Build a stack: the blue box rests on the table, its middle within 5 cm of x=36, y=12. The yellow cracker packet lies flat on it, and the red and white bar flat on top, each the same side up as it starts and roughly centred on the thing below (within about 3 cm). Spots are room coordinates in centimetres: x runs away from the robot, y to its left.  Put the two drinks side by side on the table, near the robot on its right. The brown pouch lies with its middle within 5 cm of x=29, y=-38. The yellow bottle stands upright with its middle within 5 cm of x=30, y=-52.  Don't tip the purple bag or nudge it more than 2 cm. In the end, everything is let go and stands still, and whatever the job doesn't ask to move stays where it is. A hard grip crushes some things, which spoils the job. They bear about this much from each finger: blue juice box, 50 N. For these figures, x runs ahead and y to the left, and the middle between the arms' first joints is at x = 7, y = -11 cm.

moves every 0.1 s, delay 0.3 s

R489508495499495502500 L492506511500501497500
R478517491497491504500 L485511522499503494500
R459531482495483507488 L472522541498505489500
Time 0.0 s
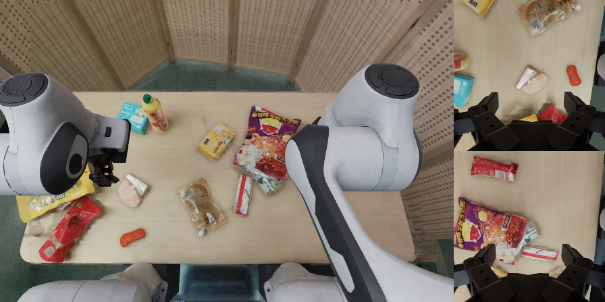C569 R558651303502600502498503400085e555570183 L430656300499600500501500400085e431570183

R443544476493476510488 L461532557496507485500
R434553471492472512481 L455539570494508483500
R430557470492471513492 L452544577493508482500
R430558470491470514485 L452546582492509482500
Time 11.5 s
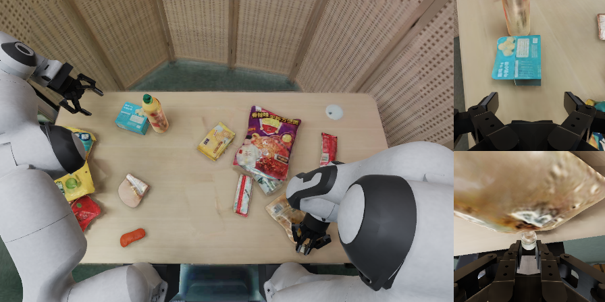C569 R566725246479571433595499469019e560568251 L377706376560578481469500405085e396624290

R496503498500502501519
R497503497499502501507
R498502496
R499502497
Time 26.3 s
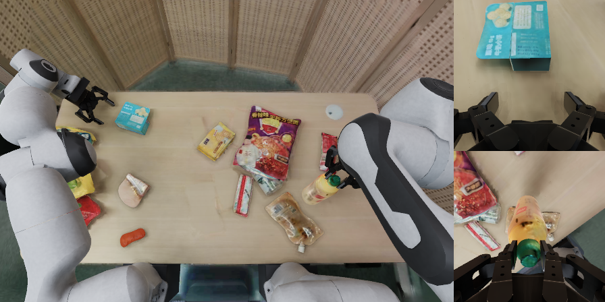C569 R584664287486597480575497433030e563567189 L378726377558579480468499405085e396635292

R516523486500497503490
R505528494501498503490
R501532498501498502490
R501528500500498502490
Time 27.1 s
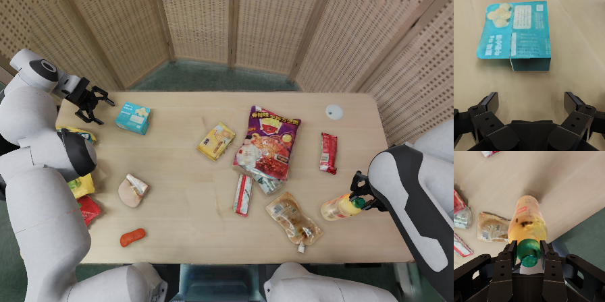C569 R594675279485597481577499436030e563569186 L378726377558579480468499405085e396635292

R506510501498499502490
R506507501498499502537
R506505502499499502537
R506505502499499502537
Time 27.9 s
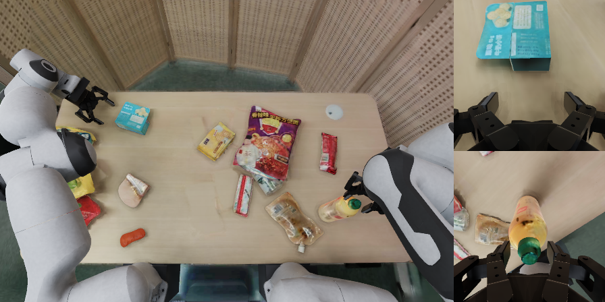C569 R594678279485597481577500437061e563568189 L378726377558579480468499405085e396635292

R500502502
R499501502
hold
R498499500
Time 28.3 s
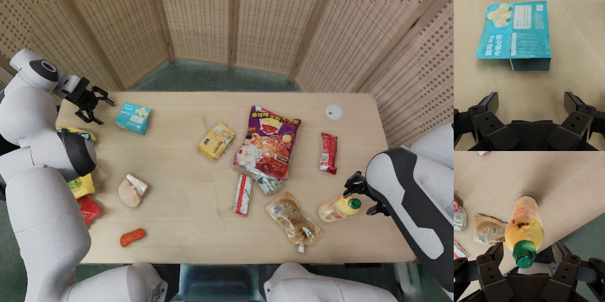C569 R596680279485597479578499437066e564567191 L378726377558579480468499405085e396635292

R498499500
R498499499
R498499499
R498499499
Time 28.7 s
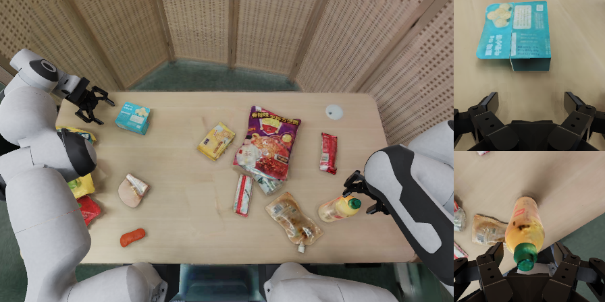C569 R596680279485597479578499438066e564567192 L378726377558579480468499405085e396635292

R498499499
R498499500
R498499500
R498499500
R498499500
R498499500
R498499500
R498499500
R498499499
R498499499
R498499499
R498500499
R498500498
R498501498
R499500499
hold
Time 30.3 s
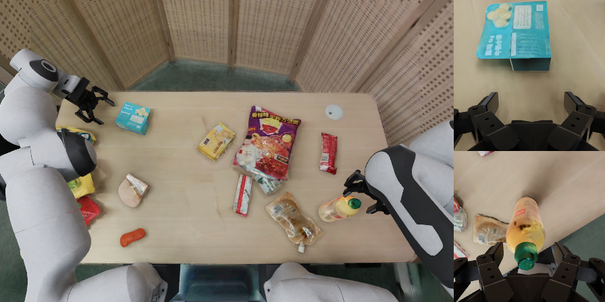C569 R595679279484597480578500438066e564567191 L378726377558579480468499405085e396635292

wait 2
R501485500 L509502496
R501471500 L518504493
R500454504500502499500 L526505490
R499441509501504498500 L530502489
R494446526505515493509 L531497487
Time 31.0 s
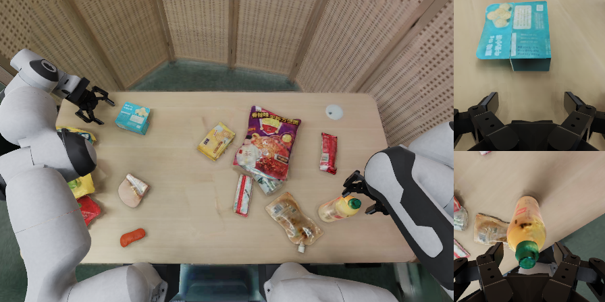C569 R595678279484597480578500437066e564568189 L379727377558579479467499405085e397634293

R490456540507525489509 L529493486
R487468550508532486516 L522493487502499498500
R486477555509535484507 L514494489503499498500
R489485549507530486510 L508495491503499498494
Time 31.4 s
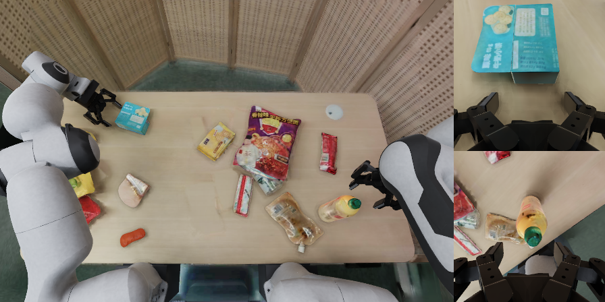C569 R593663285485598486569500428075e562569185 L387729376557579478467497406085e401629294

R492489541505524489500 L505495494504499498494
R498496526502515494500 L505496496504499498487
R503500517500508497500 L505496497504500498493
R506503511499503498500 L506496496503500498460
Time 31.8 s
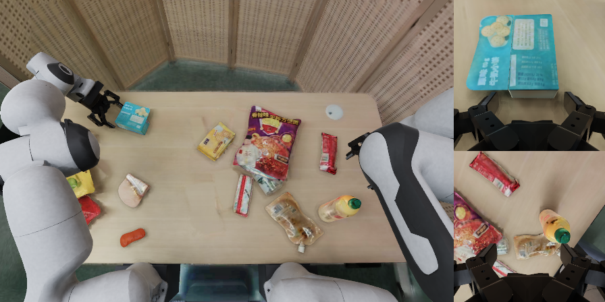C569 R588656298497600499542501409085e559569184 L390729374557579477468496405079e403624293

R506504510 L507499495501499498460
R504504509 L506503494500499498460
R503504508 L505505495499499498469
R502504507 L503506496499500499483
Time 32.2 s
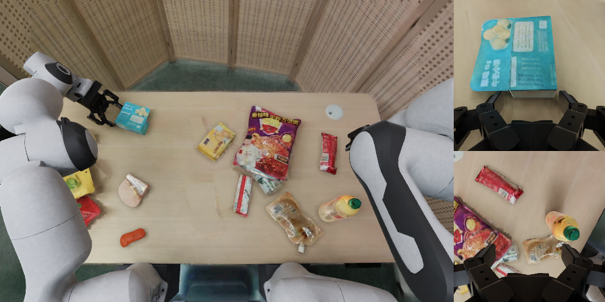C569 R588655300499600502536502407085e557569185 L390726374557580481468500405061e403621293

R501504505 L502506499499500499482
R501502503 L501506499499500500482
L501506499
L501506499
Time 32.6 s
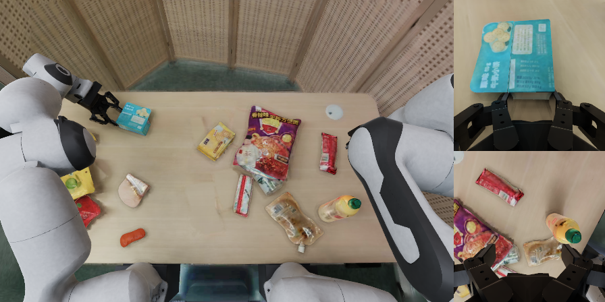C569 R588656302500600500536500407085e557568188 L391726373558579481468500405048e404619292

R499498498 L501506499
R499498497 L501506499
R499498497 L501493499
R499498497 L501480499
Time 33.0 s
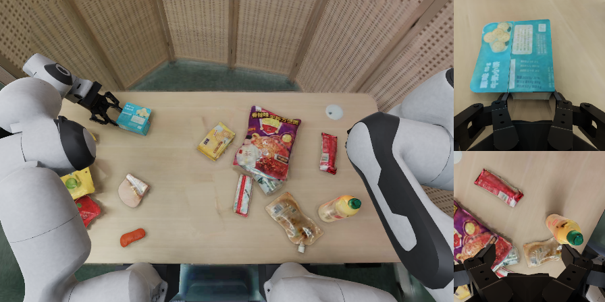C569 R589656303501600499536499407085e557567190 L391726373558579481468500405048e404618292

R499498497 L501471499
R498498497 L499462500
R498498497 L498465500
R498499497 L497473498
R498499497 L497483496
R498500497 L497490496497500501490
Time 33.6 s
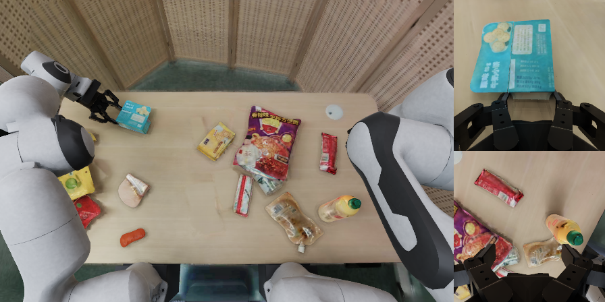C569 R589656303501600499536499407085e557567190 L392721374559579482468502405048e404616291

R498501497 L497492496497500501490
R499502497 L496492497497500501490
R499502497 L495493498
R500501498 L495495499
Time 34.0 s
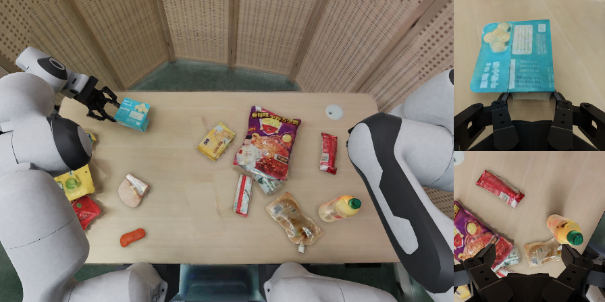C569 R589655303501600500536500407085e557567189 L392718373559578482468502405048e404613290

L495497500
L496499501
L497501502
L499502502
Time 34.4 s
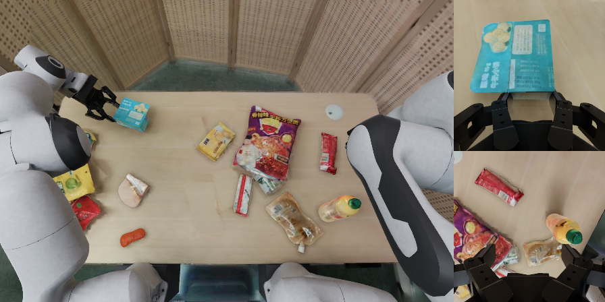C569 R588656302500600500536500407085e557567189 L392716372559579480468500405048e404613290

L499503502
L500503502
L500503502
L500503502
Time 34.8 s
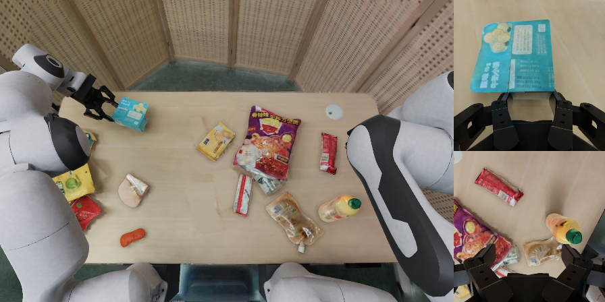C569 R588656302500600500536500407085e557567189 L391715373558579480468500405048e404613290

L500503501
L500502501
hold
hold
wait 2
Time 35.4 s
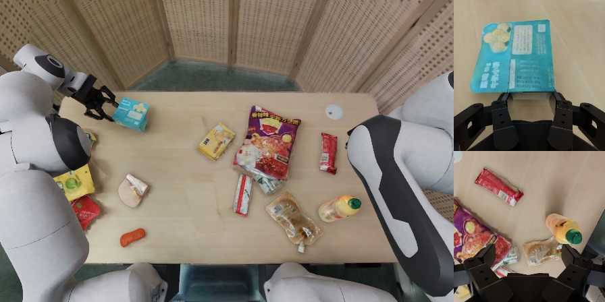C569 R588656302500600500536500407085e557567189 L391716373558579480468500405048e404614290

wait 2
L511499490500508500490
L522498481500517500490
L537496469501528500490
L549494462501536499490
L556492454502540499490
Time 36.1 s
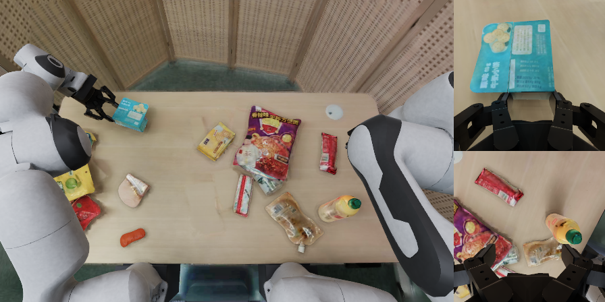C569 R588656302500600500536500407085e557567189 L392717371557579477464498407048e406613291

L558490449502542498490
L556489445502542498490
L553490442502542498490
L549493439502542497490
